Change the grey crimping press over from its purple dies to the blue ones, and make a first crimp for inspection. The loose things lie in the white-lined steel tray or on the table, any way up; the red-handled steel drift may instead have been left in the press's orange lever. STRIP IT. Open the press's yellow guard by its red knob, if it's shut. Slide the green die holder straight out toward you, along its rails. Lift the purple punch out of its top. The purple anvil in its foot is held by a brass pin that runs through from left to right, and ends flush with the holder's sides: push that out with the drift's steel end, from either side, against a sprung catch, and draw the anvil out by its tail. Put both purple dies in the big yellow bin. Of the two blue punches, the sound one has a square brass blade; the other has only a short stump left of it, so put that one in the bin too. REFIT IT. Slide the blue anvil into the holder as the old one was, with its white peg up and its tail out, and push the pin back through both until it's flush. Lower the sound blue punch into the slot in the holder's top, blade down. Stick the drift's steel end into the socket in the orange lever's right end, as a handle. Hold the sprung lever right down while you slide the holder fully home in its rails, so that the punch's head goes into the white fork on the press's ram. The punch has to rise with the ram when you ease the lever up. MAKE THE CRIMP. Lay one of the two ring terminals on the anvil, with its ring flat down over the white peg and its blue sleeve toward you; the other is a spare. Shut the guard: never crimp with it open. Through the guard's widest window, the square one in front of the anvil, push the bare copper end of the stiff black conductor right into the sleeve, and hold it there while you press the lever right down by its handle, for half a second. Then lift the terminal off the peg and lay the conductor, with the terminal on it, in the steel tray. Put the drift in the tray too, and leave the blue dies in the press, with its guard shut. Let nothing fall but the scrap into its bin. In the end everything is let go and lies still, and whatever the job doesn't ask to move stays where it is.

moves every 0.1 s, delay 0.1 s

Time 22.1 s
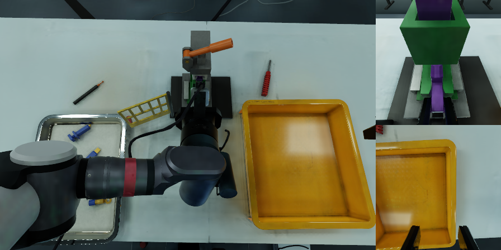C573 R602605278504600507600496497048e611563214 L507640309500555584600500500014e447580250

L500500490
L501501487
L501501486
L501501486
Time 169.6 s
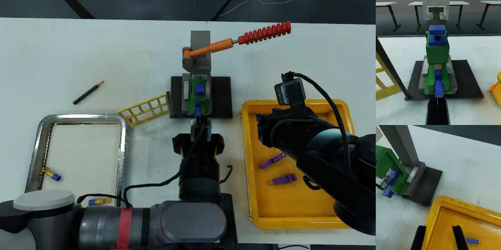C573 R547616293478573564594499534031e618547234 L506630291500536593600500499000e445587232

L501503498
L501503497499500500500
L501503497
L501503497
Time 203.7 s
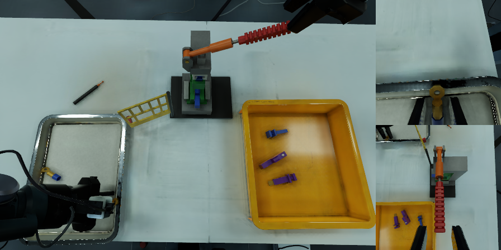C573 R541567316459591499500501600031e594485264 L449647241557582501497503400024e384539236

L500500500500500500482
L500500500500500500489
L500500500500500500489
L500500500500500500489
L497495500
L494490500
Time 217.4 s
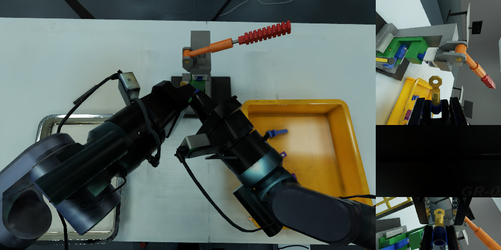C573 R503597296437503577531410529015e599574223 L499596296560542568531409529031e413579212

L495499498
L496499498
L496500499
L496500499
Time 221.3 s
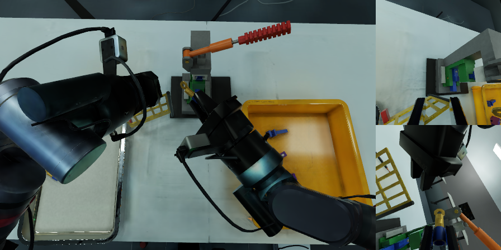C573 R503597296437503577531410529015e599574223 L477605306530574560593465497031e418582224

L489501502497513516500e509502514
L491500500496514514500e509501513
L492499500497514512500e508501513
L494499499497513511500e508501511
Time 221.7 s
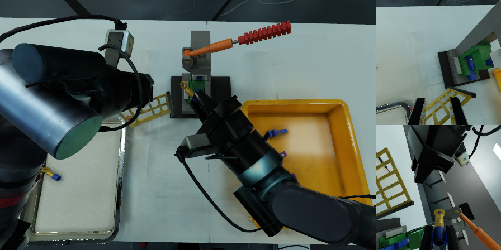C573 R503597296437503577531410529015e599574223 L472606306522583551597487479031e421583230

L495499497496512509500e508501510
L497498497496511507500e507500509
L497498498497509505500e505500507
L499498499498506504500e504500505
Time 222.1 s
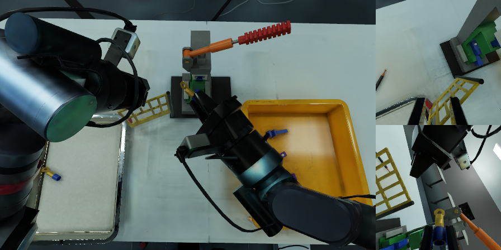C573 R503597296437503577531410529015e599574223 L469606304519588543593498463031e424583233

L500499500499503502500e503500503
Le501500501
hold
hold
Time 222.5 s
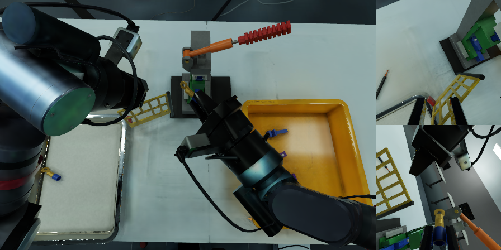C573 R503597296437503577531410529015e599574223 L469605304518590541591500459031e424583234

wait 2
R501502501498502502490e498501500
R501508503492506509490e493505502
R501517504485511517490e487509504
R502524504480515522490e482511507
R502529502479517525490e479512508
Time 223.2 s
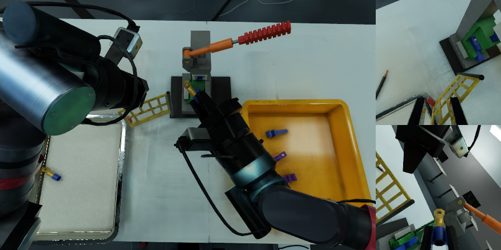C573 R505602297446505584551422537015e595576224 L469605304518590541591500459031e424583235

R503531499480517524490e478511508
R502529495483516521490e479510507
R502523494487513515490e483507506
R501515495493508509490e489504505
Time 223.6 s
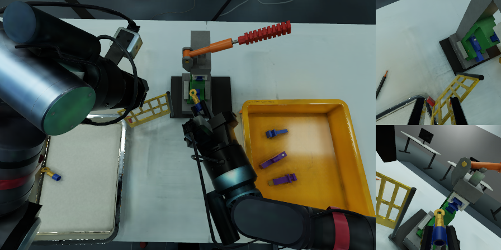C573 R506613297465514593581455537015e587580227 L469605304518590541591500459031e425583235

R501507498497503503490e495502503
R500503500
hold
hold
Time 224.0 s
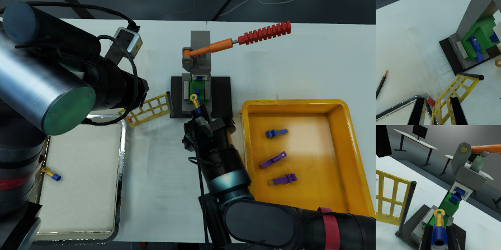C573 R506616296469516594585461535015e585581228 L469605304518589541591500459031e425583235

hold
R500503501499501502490e497501502
R499511502497505505490e490503506
R498520503494510509490e480506511
R496525504493513513490e473506515
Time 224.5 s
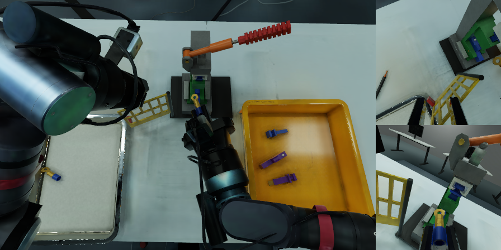C573 R507619297473518595589467531015e582582229 L469605304518589541591500459031e425583235

R497524505494515515490e468505518
R498520505497515514490e466503518
R498514505500515513490e466501517
R499507505502513511490e469500515
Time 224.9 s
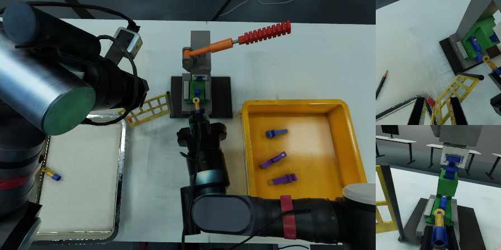C573 R507628299491521597599489512015e570584236 L469605304518589541591500459031e425583235

R499501505503509509490e476499511
R500499504503506505490e485499507
R499500501502502501490e493499503
hold
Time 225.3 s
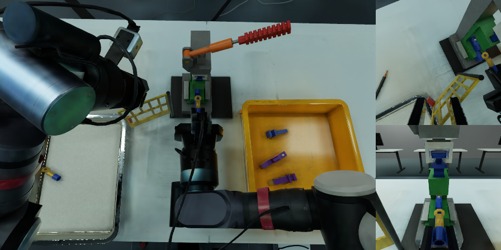C573 R507629301501517599600500499015e561584240 L469605304518589541591500459031e425583235

hold
hold
hold
R500499505
R501499510
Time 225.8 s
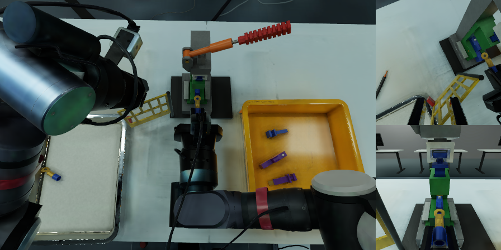C573 R506629301501517599600500499015e560584240 L469605304518589541591500459031e425583235

R501499511499500501490
R503500510
R502499510
R502499510
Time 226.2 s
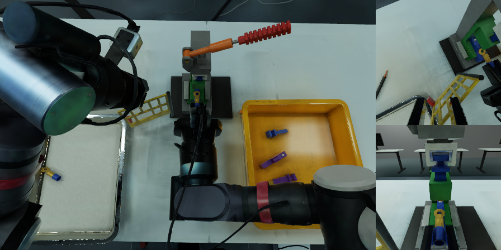C573 R506628305500517598600501500015e561583242 L469605304518589541591500459031e425583235

R502500507
R503500506
R502501507
R502500508
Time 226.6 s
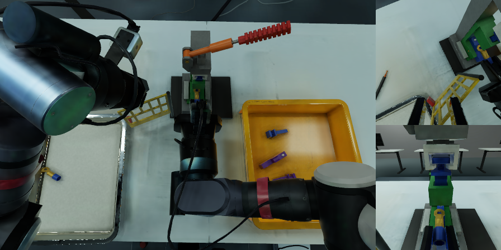C573 R506628307500517598600501500015e560582243 L469605304518589541591500459031e425583235

R502500506
R501500505
R502501505
R502500505
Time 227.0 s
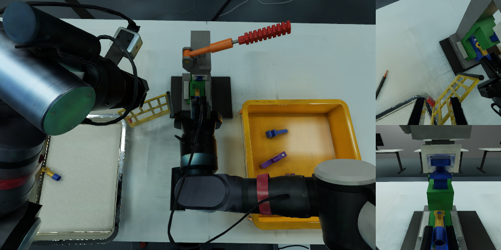C573 R506628309500517598600501500015e560582244 L469605304518589541591500459031e425583235

R501500505
R501500505
R501500504
R501500503
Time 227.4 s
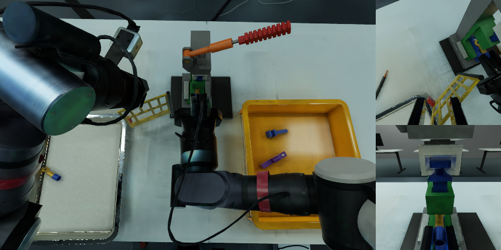C573 R507628311500517598600500500015e560582245 L469605304518589541591500459031e425583235

R501501503
R501501503
R501500503
R500500503
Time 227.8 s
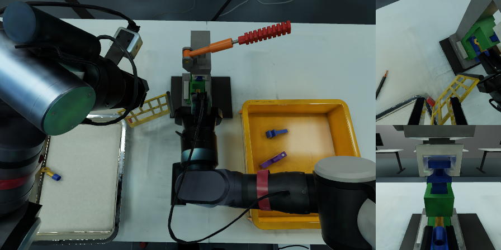C573 R507628312500517598600500500015e560582245 L469605304518589541591500459031e425583235

R500500503
R501500503
R500500503
R501500503
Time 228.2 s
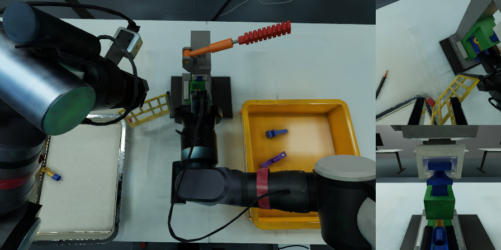C573 R507628313500517598600500500015e560581246 L469605304518589541591500459031e425583235

R501501502
R500502502
R500503502
R500502501
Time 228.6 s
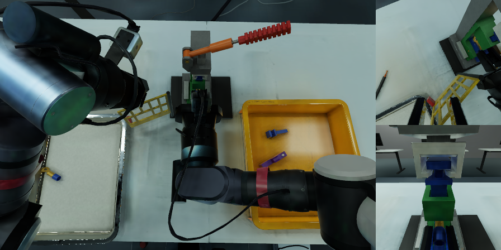C573 R507629313500517598600500500015e560581246 L469605304518589541591500459031e425583235

hold
hold
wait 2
R500501500
R500503500
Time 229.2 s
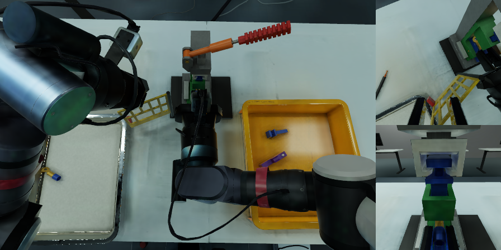C573 R507629314500517598600500500015e559581246 L469605304518589541591500459031e425583235

R500504500
R500503499
R500503499
R500502500
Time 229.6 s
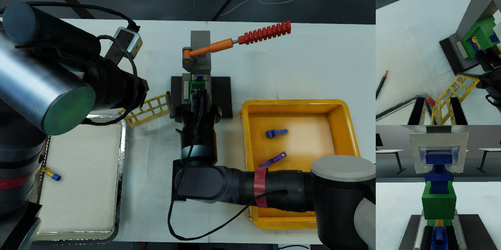C573 R507630314500517599600501500015e559581245 L469605304518589541591500459031e425583235

R500501500500499500514
R500501499500499500514
R501501499500499500511
hold
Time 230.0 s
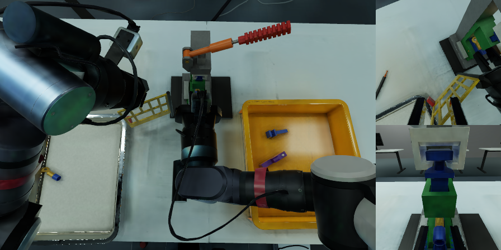C573 R507630314500517598600501500026e559581245 L469605304518589541591500459031e425583235

hold
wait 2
R500500494
R500499488
R500500489
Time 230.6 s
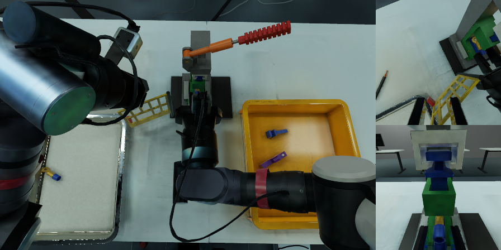C573 R507630312499517599600501501027e559582245 L469605304518589541591500459031e425583235

R501500490500501499505
R501500487500501499505
R499501489
R498501489498500500500
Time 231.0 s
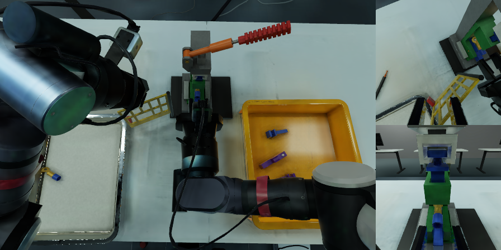C573 R507630308500517599600500500031e560583243 L469605304518589541591500459031e425583235

R498501488
R500502489497500500500
R500502490
R501502491498500500500
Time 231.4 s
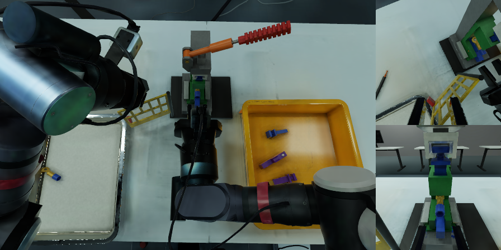C573 R507630303500520598600500500031e561583241 L469605304518589541591500459031e425583235

R500503490498500500500
R501502492
R501502493498500500500
R500501494
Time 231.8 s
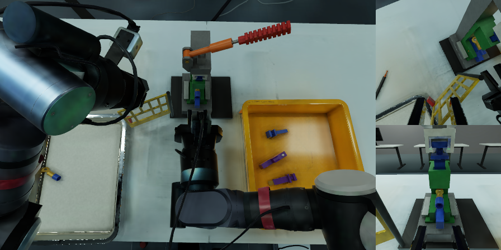C573 R507631300500522598600501500031e562584240 L469605304518589541591500459031e425583235

R500501494498501500500
R501501494
R500501495
R500501495499500499500
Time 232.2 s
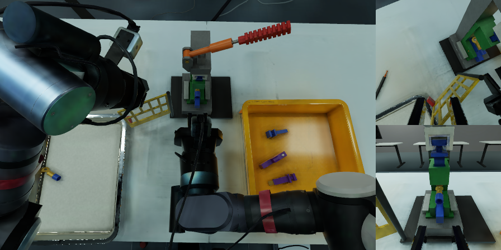C573 R507631298500524597600501500031e562584239 L469605304518589541591500459031e425583235

R499501496
R499501496499500500500
R500501496
R500501496e502502493
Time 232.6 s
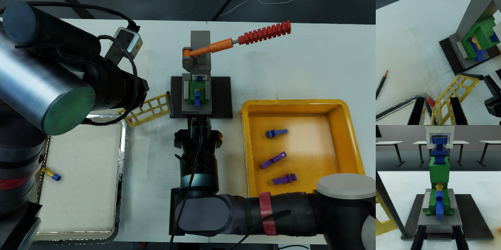C573 R507632297500525597600500500031e562584239 L469605304518589541591500459031e425583235

R500501497499500500500e502502493
R500501498
R500500498
R501500498499500500500
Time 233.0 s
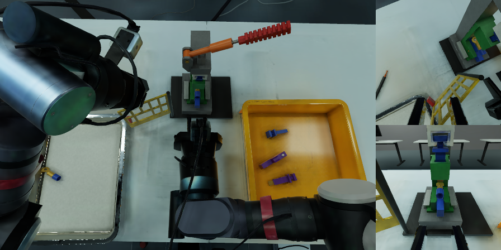C573 R506632295500526597600500500031e563585237 L469605304518589541591500459031e425583235

R501500498
R501501498
R501502497499501499500
R500501497
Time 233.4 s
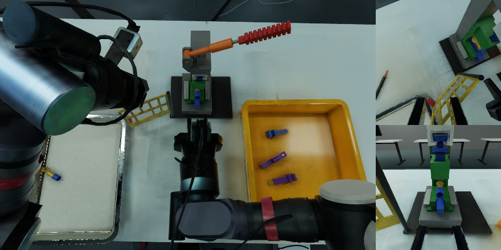C573 R507632294500526596600500500031e563585236 L469605304518589541591500459031e425583235

R499501497
R499501497
R499501497
hold
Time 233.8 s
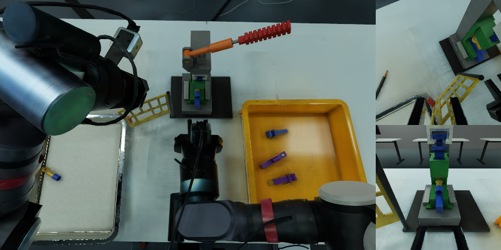C573 R507632294500527596600500500031e563585236 L469605304518589541591500459031e425583235

hold
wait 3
R501500502499499500500e504499503
R505501507497497498500e511496508
R510501515495494495500e520492516
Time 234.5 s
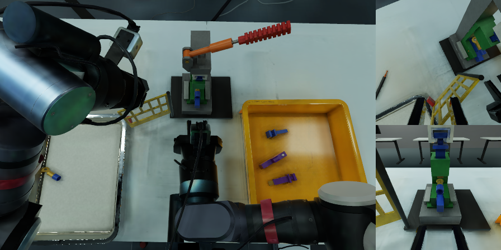C573 R507633293499528596600499501031e564584237 L469605304518589541591500459031e425583235

R514500521494492493500e527487523
R517496525493490492500e533481529
R519491525492487491500e539473532
R521485524491485491500e543465533
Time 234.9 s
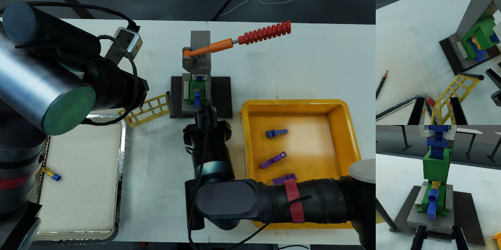C573 R512633301491539592598490514031e575578246 L469605304518589541591500459031e425583235

R521479521491483491500e544458531
R519472515491482491500e544452528
R518466507492482492500e541447523
R516460499492482493500e539444516
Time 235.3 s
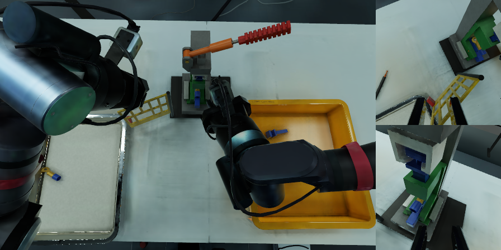C573 R520624307475553581590481540031e592561257 L469605304518589541591500459031e425583235

R514458492493483494500e535443509
R510456487494484496500e530445503
R507458481494485496500e526449497
R505462479496487498500e522456493
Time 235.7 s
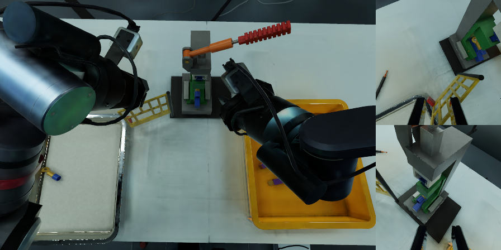C573 R524608302462564566575480563031e606540260 L469605304518589541591500459031e425583235

R503467481497489499500e517464491
R503476484498492499500e512474492
R501484491499496500500e507485495
R500494496e502494498
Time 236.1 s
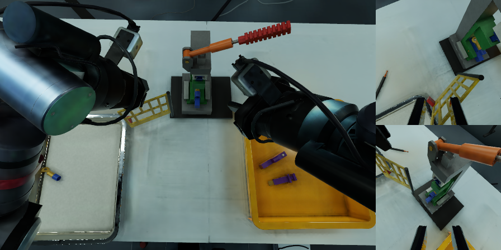C573 R525597295454568557565482574031e612527258 L469605304518589541591500459031e425583235

R500498500
R500498501
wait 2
R499498501e500499500
R495496504501499502500e500499500
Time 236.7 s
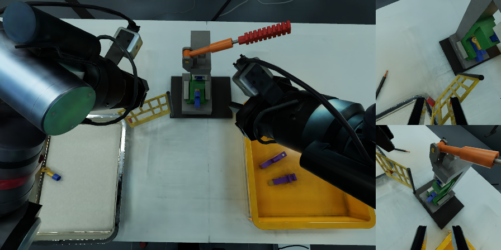C573 R525596294454568557565482574031e613525257 L469605304518589541591500459031e425583235

R490491508503497505500e500498501
R486487512504496507500e499497502
R484483514504495508500e498496503
R481479517505494509500e498495503
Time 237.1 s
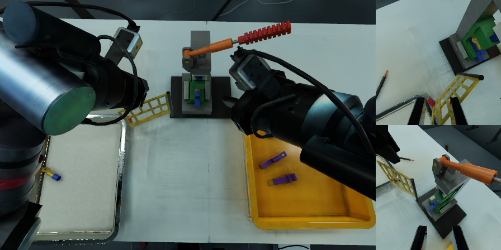C573 R521593297446563556562485577031e612525258 L469605304518589541591500459031e425583235

R479476518506493510500e498494504
R477474516506491510500e497494504
R476473513505488510500e497493504
R477472511505486509500e497492505
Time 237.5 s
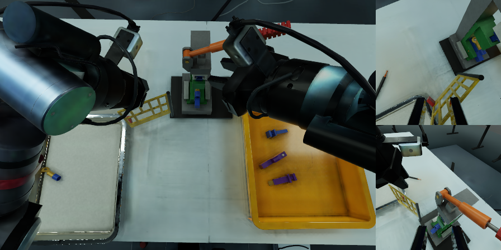C573 R512583303431550553555488583031e611522259 L469605304518589541591500459031e425583235

R480473509505486507500e496492505
R483475506504485505500e496492505
R486478504503484503500e496491504
R491481502502483500500e496490504
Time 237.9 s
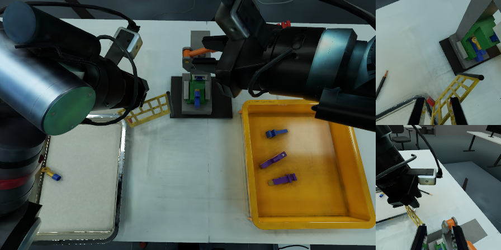C573 R504573305417540538537489592031e610519261 L469605304518589541591500459031e425583235

R496485501501483497500e496490504
R501489501501485494500e496490504
R507493502500487491500e496490504
R513496503500487489500e496490503
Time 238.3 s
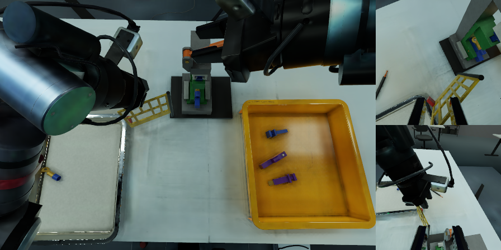C573 R503569305413546518513488598031e609515263 L469605304518589541591500459031e425583235

R518498506499489487500e496490503
R523500508498492485500e496490503
R527500510498495484500e496490502
R530500511498497483500e496490502
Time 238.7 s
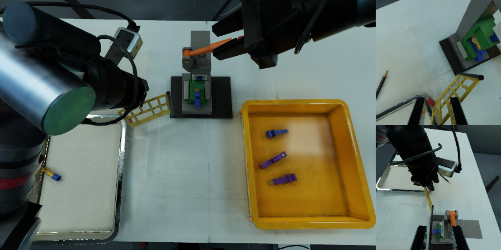C573 R512569306422563504497490599031e607511264 L469605304518589541591500459031e425583235

R533499513498498483500e497491502
R534497514498500484500e497492501
R533496513498502484500e497492501
R530495511498503486500e497493501
